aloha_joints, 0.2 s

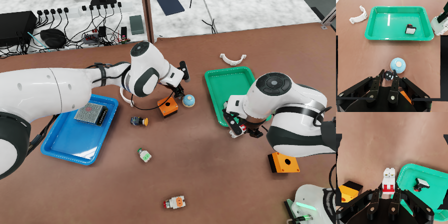R joints -4 3 36 -154 -24 149 -53, 323 -346 72, 3 -20 -98, 96 29 -3, 38. L joints -24 67 -34 -66 16 146 44, 556 -113 50, 0 -46 -89, -100 -1 0, 31. Camera 144 10 723, 42 -5 -91, -14 -99 -1
[-0.424, 1.176, -0.585, -1.156, 0.276, 2.551, 0.761, 0.35, -0.072, 0.044, 0.622, -2.693, -0.424, 2.602, -0.918, 0.43]

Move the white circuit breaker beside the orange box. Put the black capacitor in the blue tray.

[-0.304, 1.031, -0.632, -1.334, 0.266, 2.537, 0.799, 0.00, 0.011, -0.040, 0.704, -2.555, -0.276, 2.390, -0.857, 0.00]
